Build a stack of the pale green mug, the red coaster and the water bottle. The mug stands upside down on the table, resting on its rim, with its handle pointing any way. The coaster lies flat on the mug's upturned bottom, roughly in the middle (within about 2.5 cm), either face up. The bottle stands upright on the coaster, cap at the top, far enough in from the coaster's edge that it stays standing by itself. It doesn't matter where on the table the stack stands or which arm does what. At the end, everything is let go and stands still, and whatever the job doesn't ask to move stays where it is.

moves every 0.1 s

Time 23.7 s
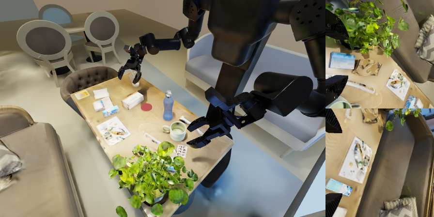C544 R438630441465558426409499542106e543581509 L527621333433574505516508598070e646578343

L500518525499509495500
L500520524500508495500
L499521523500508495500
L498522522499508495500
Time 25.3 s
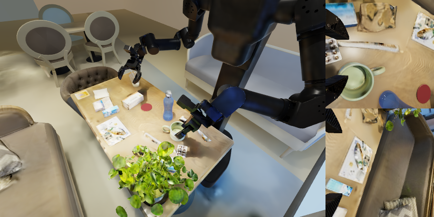C544 R438630441465558426409499542106e543581509 L523655365459588524552502585070e626581340

L497512509499503498500
L499513511500503497500
L498510508500503498500
L499506504
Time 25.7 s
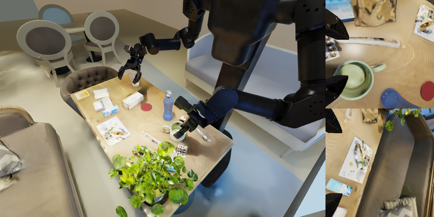C544 R438630441465558426409499542106e543581509 L522659368462589525555501583070e622581341

L499505503
L498506503
L498507504
L498507503
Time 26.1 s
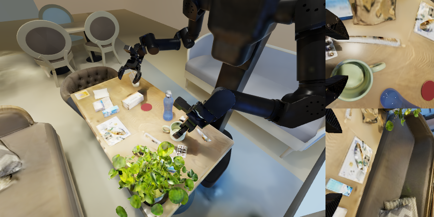C544 R438630441465558426409499542106e543581509 L521661369462589525556500583070e621582342

L499507503500501499500
L499506503
L499503502
hold
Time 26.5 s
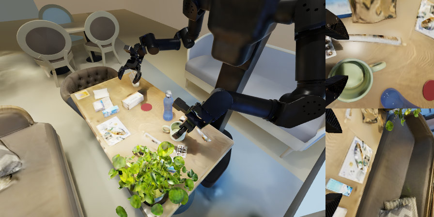C544 R438630441465558426409499542106e543581509 L521663370463590525556500583070e620582342

hold
hold
L499505506500500500466
L499509511500500500466
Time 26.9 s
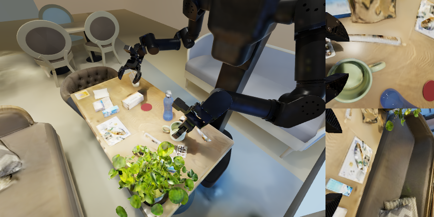C544 R438630441465558426409499542106e543581509 L521664370463590525556500583063e620583343

L497515512500500500474
L496518509500500500490
L497514505
L498512504
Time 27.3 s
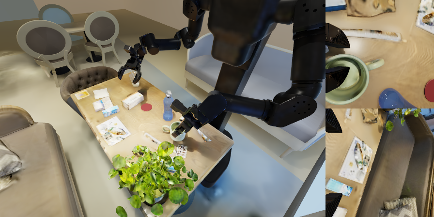C544 R438630441465558426409499542106e543581509 L519670374463589525556500583037e617585346

L497511503
L498510503
L498508502
L498507502
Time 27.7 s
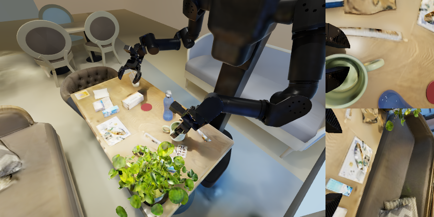C544 R438630441465558426409499542106e543581509 L518673375463589525556500583036e615586348

L498507502
L498507502
L498506502
L499503501500500500463
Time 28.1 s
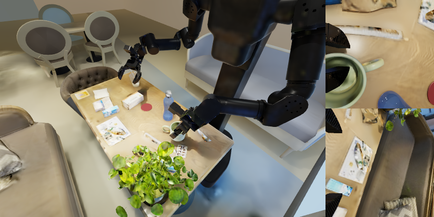C544 R438630441465558426409499542106e543581509 L517675376463589525556500583031e614586349

L500501500500500500463
L500501500500500500474
L500501500500500500488
L500500500500500500488
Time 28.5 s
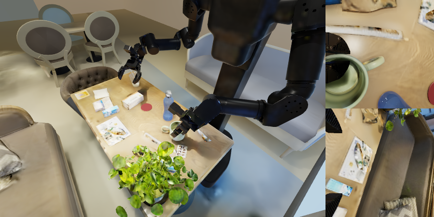C544 R438630441465558426409499542106e542581509 L517676376463589525556500583013e614586349

L500500500500500500488
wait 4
R505499496498499496500 L499485500501500501490
R510498492496498491500 L499470501503500501490
R507497493496499493500 L495471501503500502490
R508496492496499493500 L491470501506498506490
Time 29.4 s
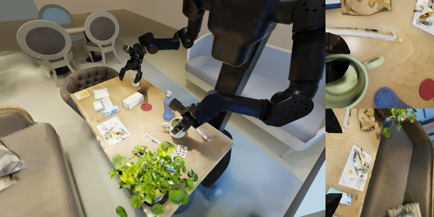C544 R441630439472558424409508540106e541581509 L517668376462589527556499583013e616585347

R513497490494498489500 L491466502511497509490
R509497492495498491500 L492472501510498508490
R510497492495498490500 L492471500511498508490
R516496488493498486500 L491465503514497509490
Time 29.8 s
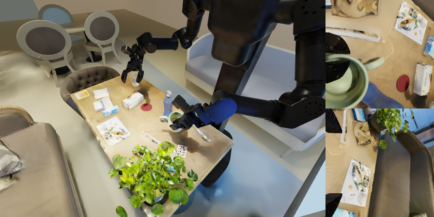C544 R447629435483555418410526536106e539581509 L514657377452579539554492584013e623584345

R510497491495499491500 L493475500509498507490
R510498491495498491500 L493475500509498507490
R516497488493497486500 L492467504513497509490
R510498491495498490500 L493474500509498507490
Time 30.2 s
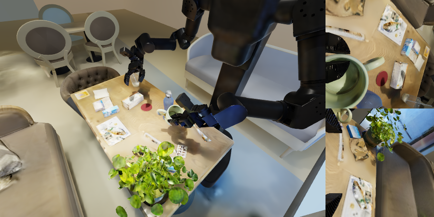C544 R453627431496549413416546530106e535582507 L511644378442565549552484584013e629584346

R510498491495498491500 L493474500509498507490
R516497488493498486500 L491467502513497509490
R510498491495499490500 L494475500509498507490
R510498490495498491500 L494476500509498507490
